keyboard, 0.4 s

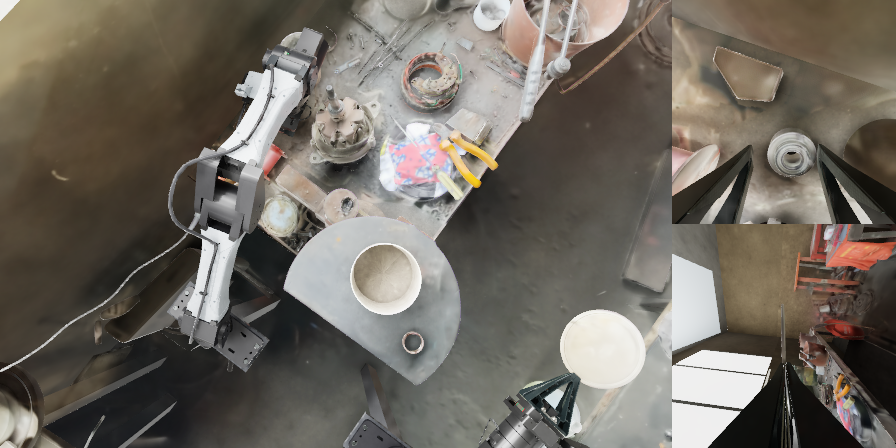R 337 667 -160, 68 -8 72, 12 99 0, 3. L -117 956 343, -25 97 5, 31 3 95, 67. Camera 982, 0 99 10, 100 0 0

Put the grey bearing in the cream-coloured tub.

R> x3 L> d2 f9 w2 i1 l1
